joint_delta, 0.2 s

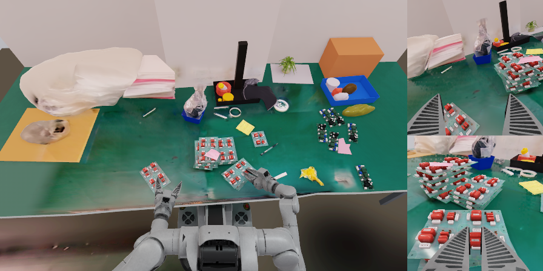R joints -107 -17 17 -129 -5 -42 55, 481 -196 54, 65 53 -54, 63 -78 0, 21. L joints 168 44 -23 -167 -27 19 34, 362 251 197, 93 -1 -36, -12 -96 -26, 119. Camera -158 26 1384, 57 3 -82, 1 -100 -3

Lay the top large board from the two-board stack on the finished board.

R501498500500499499501493
